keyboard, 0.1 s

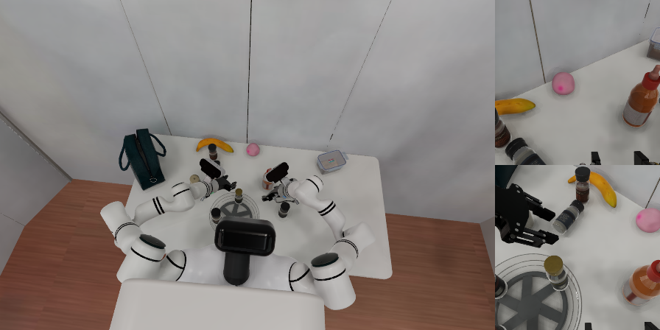R 124 1150 527, -29 89 35, 77 0 64, 64. L -49 1155 584, 45 72 53, 77 -1 -64, 44. Camera 1312, 2 87 50, 100 -2 0

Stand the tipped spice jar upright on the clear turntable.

L> a9 f6 w9 k1 q5 j1 z20
